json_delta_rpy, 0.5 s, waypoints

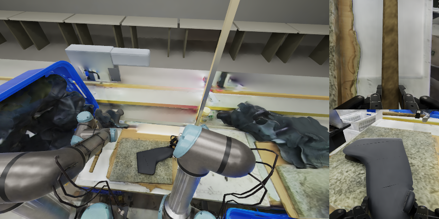R 413 -66 41, -25 72 -65, 94 33 0, 66. L 426 417 67, 1 0 -100, 1 100 0, 30. Camera -47 -42 986, 68 3 -73, 6 -100 2

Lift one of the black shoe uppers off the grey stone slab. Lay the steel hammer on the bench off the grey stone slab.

{"right": {"position": {"x": 0.0, "y": -0.1, "z": 0.0}, "grip": 0.30}, "left": {"position": {"x": -1.0, "y": 1.2, "z": -42.4}, "rotation": {"roll": 0.0, "pitch": 0.2, "yaw": 0.0}, "grip": 0.00}}
